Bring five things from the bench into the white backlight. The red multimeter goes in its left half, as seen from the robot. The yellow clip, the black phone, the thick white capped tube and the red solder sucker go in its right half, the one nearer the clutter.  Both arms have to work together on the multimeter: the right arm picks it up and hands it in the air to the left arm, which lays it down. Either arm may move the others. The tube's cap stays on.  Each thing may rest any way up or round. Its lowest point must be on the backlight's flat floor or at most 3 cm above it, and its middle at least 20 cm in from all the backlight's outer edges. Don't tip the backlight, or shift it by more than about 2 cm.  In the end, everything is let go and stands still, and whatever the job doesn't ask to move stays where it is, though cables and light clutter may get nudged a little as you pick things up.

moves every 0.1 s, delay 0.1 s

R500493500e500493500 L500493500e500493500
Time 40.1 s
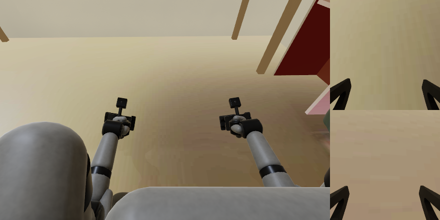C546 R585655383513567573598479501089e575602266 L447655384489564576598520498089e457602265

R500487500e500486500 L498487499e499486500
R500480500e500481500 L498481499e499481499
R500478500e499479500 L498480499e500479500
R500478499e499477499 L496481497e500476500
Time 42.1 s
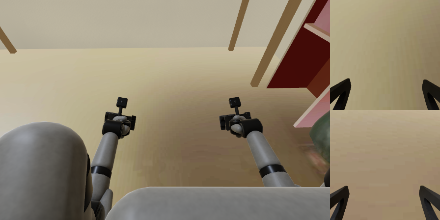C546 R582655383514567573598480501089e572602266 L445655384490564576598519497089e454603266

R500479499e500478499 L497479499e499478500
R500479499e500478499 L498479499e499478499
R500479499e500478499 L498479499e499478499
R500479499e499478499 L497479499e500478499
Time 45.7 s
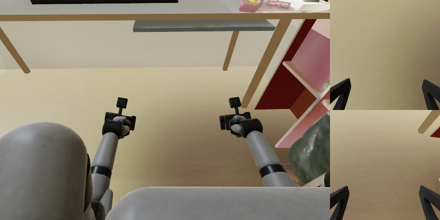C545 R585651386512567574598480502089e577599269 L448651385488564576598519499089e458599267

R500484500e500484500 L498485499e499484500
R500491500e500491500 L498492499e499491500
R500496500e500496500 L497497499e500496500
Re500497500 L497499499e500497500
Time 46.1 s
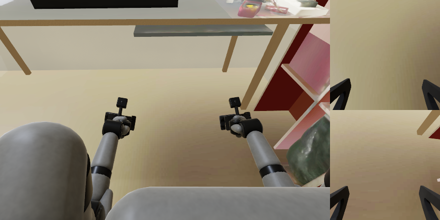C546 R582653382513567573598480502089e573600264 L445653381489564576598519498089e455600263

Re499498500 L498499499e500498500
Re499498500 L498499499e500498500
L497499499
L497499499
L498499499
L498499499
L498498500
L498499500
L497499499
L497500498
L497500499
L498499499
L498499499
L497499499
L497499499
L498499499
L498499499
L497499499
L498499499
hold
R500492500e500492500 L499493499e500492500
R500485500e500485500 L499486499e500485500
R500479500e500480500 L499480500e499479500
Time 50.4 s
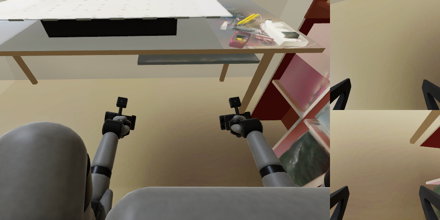C546 R580654388513567573598479502089e571602270 L443654388489564576598519498089e453602269

R500478500e500478500 L499479499e500478500
R500478500e500478500 L499478500e500477500
R500479500e500478500 L499478500e500477500
R500478500e500478500 L499479499e500478500
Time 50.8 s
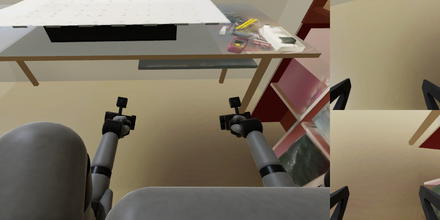C546 R586652385514567573598479500089e575600268 L449652387490564576598519497089e457600268

R500478500e500478500 L499479499e500478500
R500478500e500477500 L499479499e500477500
R500478500e500477500 L499479499e500477500
R500478500e500477500 L499479499e500478500
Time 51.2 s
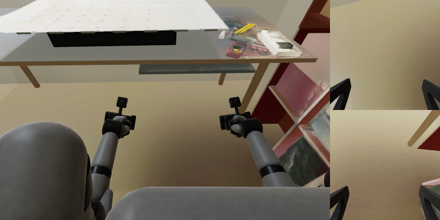C545 R585652387513567574598479502089e576600270 L448652387489564576598519498089e458600268

R500478500e500478500 L499478500e500478500
R500478500e500478500 L499478500e500478500
R500478500e500478500 L499479499e499478500
R500478500e500477500 L498479499e499478500
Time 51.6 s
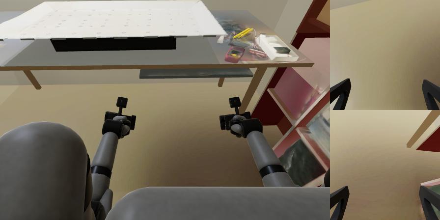C546 R584653385514567573598479501089e574601268 L447653387490564576598519497089e456601268

R500478500e500477500 L498479499e500477500
R500478500e500477500 L499479499e500478500
R500478500e500478500 L499479499e500478500
R500478500e500478500 L499479499e500478500
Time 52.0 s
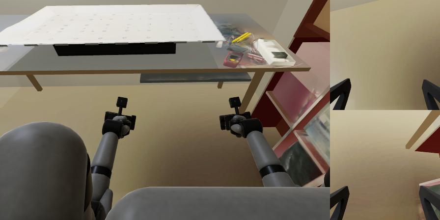C545 R583653386514567573598479500089e572601269 L446653389490564576598519496089e453601270

R500478500e500478500 L499479500e500478500
R500478500e500478500 L499478500e500477500
R500478500e500477500 L499478499e500477500
R500478500e500477500 L499479499e500478500
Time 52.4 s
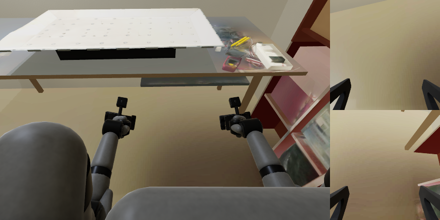C546 R582652385514567573598479501089e572600267 L446652386490564576598519497089e454600267

R500478500e500478500 L499479499e500478500
R500483500e500483500 L499484499e500483500
R500490500e500490500 L499491499e500490500
R500496500e500495500 L499497500e500495500
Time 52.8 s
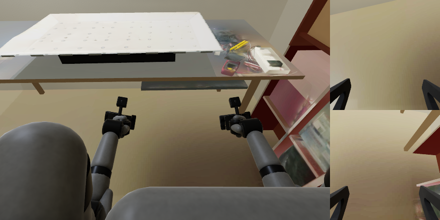C546 R584658383513567574598479501089e576606265 L448658383489564576598519498089e457607264

Re500496501 L498500499e500496501
Re499497501 L498500499e500497500
Re499497500 L498501498e500497500
L499501498
L498501498
L498501499
L499501499
L499501499
L499501498
L499501498
L498501499
L498501499
hold
L499501498
L499501498
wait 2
R504489495500497502500 L495487495501503496500
R508479489499495505500 L491475490503506491500
R518468483499493507500 L483461484506509486500
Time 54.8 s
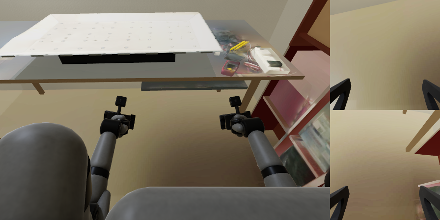C546 R584656382509567574598482504089e578606263 L447654382493563577599516495089e455607262

R522464478498491508500 L483458478507511483500
R522460475498489510500 L483455474507513481500
R522458474498488510500 L485453474507514480500
R521457474498488510500 L484451475507514480500
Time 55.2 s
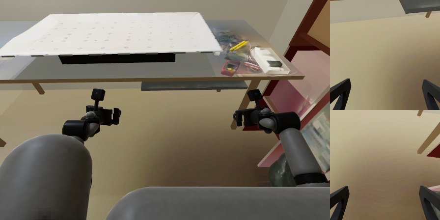C546 R593637372488568572598498519089e591603254 L438632374524550583597489478089e444605249

R520457473497488510500 L486450475507514479500
R520457473497488511500 L485450475507513481500
R520456474498488511500 L485449476507512483500
R518457474499488509500 L485449477503509492500
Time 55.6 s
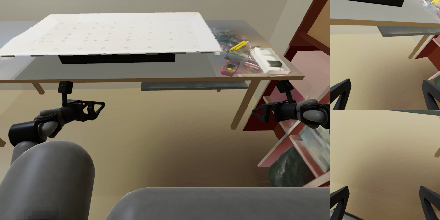C546 R602619362465566567593514535089e603595247 L432610364551530581585468458089e437602243

R518458473499487507500 L483450477500505501500
R517459471502487501500 L484447478497502514500
R518459471505488496500 L484448478494499522500
R513467472507489492500 L486453481494498524500
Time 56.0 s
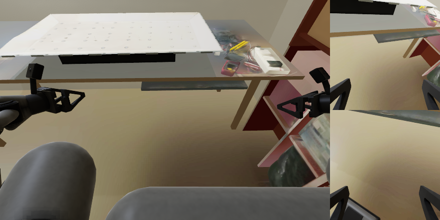C546 R609603352453562563586516548089e610588241 L424593356549538579587476458089e431596241

R509473475508489490500 L487459483494497522500
R506483482506492492500 L492472488495498516500
R506490488503495494500 L493479492497499512500
R502495494502497496500 L498492496498500505500
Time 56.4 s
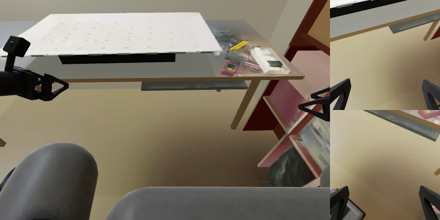C546 R613593344452561563580502559089e611586233 L419578350533555577592497462089e422587241

R502497498 L499496498
hold
hold
hold
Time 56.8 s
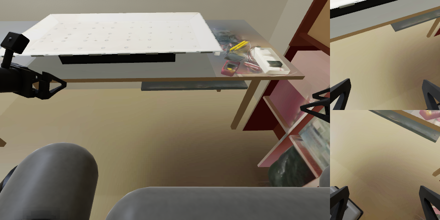C546 R613592343452561563579499561089e611586232 L418577349531556577593500462089e421585241

hold
hold
B505501499
B509502499
B514503499
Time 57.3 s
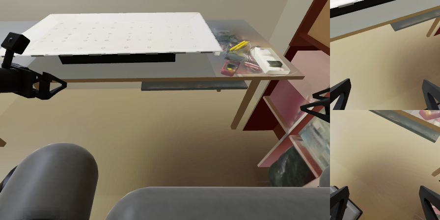C546 R614592343453561563579499561089e611586233 L419577349532556576593499462089e421585242

B517504498
B519504498
B519505498
B519505498
